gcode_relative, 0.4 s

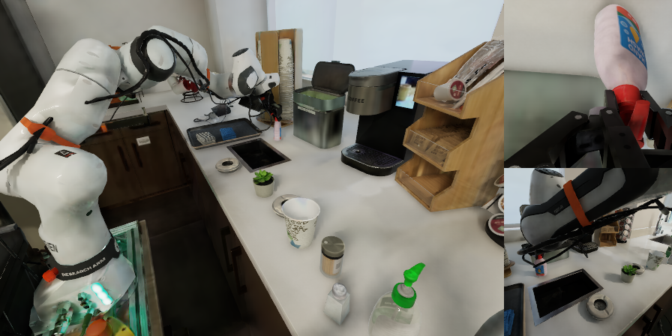R 760 415 112, 48 8 -87, -14 99 1, 23. Camera 202 -547 484, 34 80 -49, 90 -43 -9

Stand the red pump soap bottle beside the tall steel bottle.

G91 G1 X0.3 Y-0.3 Z-8.8 A-0.2 B-0.1 C-0.3 S0.2
